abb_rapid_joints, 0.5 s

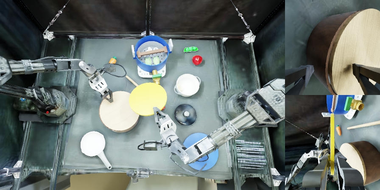R joints 35 14 11 -70 85 26, -56 -39 213, 80 49 -35, -29 -20 -94, 7. L joints 31 -14 52 -46 48 16, 25 189 88, -39 -44 -81, -59 -56 58, 63. Camera -211 12 924, 29 1 -96, 2 -100 0
T_ROB_R: MoveAbsJ [35.1,14.1,11.4,-70.3,85.5,25.9], vmax, fine, tool0;
T_ROB_R: g_MoveTo 6.8;
T_ROB_L: MoveAbsJ [30.7,-13.8,51.7,-46.3,48.1,15.7], vmax, fine, tool0;
T_ROB_L: g_MoveTo 62.7;

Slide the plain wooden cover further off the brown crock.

T_ROB_R: g_MoveTo 0.0;
T_ROB_L: MoveAbsJ [37.0,-11.8,53.2,-45.0,50.9,20.6], vmax, fine, tool0;
T_ROB_L: g_MoveTo 63.2;
